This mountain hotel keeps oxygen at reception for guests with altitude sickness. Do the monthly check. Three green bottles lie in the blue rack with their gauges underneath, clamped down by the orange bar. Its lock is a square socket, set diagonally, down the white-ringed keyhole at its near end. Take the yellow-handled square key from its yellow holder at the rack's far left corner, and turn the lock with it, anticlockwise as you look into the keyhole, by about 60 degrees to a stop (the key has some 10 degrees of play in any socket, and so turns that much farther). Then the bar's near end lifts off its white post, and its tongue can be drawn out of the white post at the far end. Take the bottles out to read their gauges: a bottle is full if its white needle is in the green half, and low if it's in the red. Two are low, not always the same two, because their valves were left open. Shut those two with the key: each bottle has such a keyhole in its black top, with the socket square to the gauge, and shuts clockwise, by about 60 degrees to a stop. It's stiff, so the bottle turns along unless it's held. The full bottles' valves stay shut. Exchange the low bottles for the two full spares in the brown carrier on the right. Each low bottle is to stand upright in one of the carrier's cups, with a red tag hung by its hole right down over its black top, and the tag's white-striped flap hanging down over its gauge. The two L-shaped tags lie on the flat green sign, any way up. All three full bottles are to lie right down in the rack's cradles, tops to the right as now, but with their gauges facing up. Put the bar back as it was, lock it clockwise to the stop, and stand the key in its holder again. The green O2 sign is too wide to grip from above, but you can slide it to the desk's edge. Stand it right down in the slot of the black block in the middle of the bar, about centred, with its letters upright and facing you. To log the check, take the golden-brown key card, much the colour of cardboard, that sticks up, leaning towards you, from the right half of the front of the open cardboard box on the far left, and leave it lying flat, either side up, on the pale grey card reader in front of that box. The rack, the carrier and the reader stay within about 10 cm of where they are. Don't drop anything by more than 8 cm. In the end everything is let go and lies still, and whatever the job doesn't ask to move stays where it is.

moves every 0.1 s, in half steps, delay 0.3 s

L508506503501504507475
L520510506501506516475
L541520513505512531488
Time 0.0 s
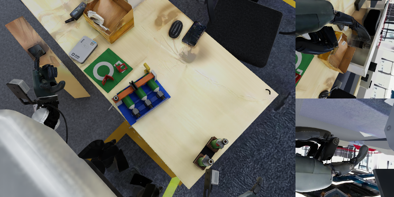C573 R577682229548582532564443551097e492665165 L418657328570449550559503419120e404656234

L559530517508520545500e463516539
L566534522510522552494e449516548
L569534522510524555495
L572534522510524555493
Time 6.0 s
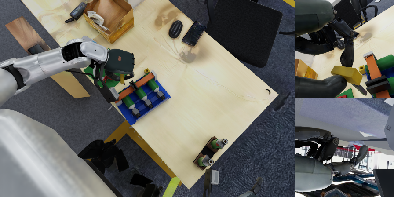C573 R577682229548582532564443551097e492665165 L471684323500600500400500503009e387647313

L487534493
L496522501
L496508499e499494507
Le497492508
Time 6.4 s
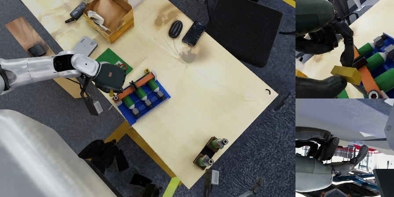C573 R577682229548582532564443551097e492665165 L465690317498600502401497515009e380645313

L497500506
L499500504
L499502504
hold
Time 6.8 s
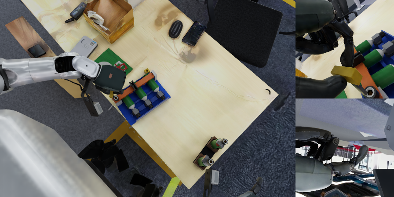C573 R577682229548582532564443551097e492665165 L464692316497600501401497515009e380644313

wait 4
L506502500
L511506500500500497496
L511510500
L504516499
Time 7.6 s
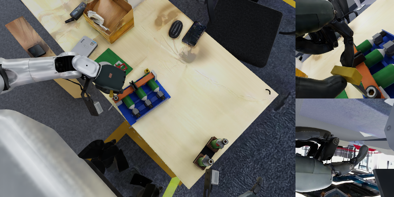C573 R577682229548582532564443551097e492665165 L464692317497600501401497515009e380645313

L503518497
L500520497
L496526496e503498503
L492532494e501498504
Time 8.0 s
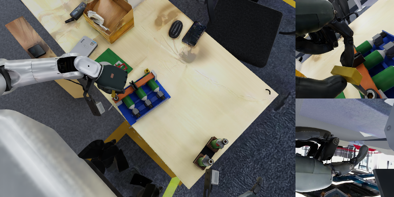C573 R577682229548582532564443551097e492665165 L467693317500600502401500515009e381645313

L489532494499500507496
L489532494499498507496
L489532494499498507496
L487530493499498507496
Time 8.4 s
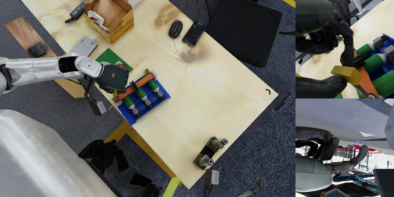C573 R577682229548582532564443551097e492665165 L468693317502600502401502516009e382645314

L487530493499498507496
L487530493499498507496
L487532493499500507496
L487530493499500507496
L486530494497500508496
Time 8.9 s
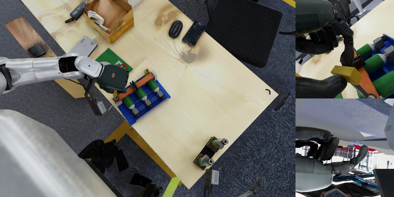C573 R577682229548582532564443551097e492665165 L468693318502600502401502515009e382645314

L486530494497498508496
L487530493500498508496
L487530493500498508496
L487530493499500507496
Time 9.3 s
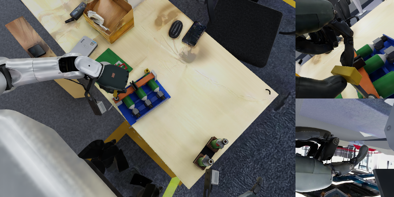C573 R577682229548582532564443551097e492665165 L468693318503600502401502516009e382645314

L486530494497500508496
L486530494497498508496
L484530493499498510496
L484530493500498508496
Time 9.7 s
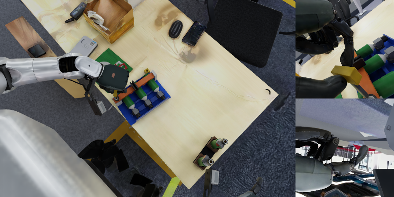C573 R577682229548582532564443551097e492665165 L468693318503600502401503516009e382645314

L484530493500498508496
L484530493497500508496
L484530493497500508496
L484530493499498510496
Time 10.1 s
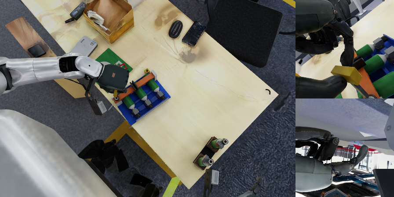C573 R577682229548582532564443551097e492665165 L468693318503600502401503515009e382645314

L484530493499498510496
L484530493499498507496
L484530493499500507496
L484530493499500510496
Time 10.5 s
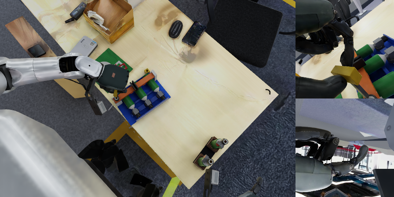C573 R577682229548582532564443551097e492665165 L468693318503600502401502516009e382645314

L486530491499498510496
L484530493497498508496
L484530493497498508496
L483522491497498508496
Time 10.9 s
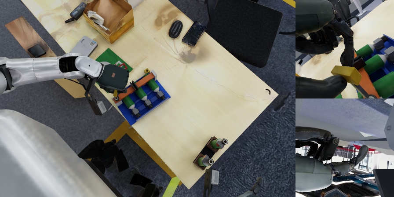C573 R577682229548582532564443551097e492665165 L468693318503600502401502516009e382645314

L483516491497498508496
L477506491497498506496
L475498491494500503496
L480492494496500499496
L492482497
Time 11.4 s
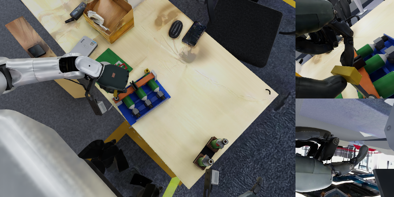C573 R577682229548582532564443551097e492665165 L467693317502600501401502515009e381644314

L494490497
L499496499
hold
hold
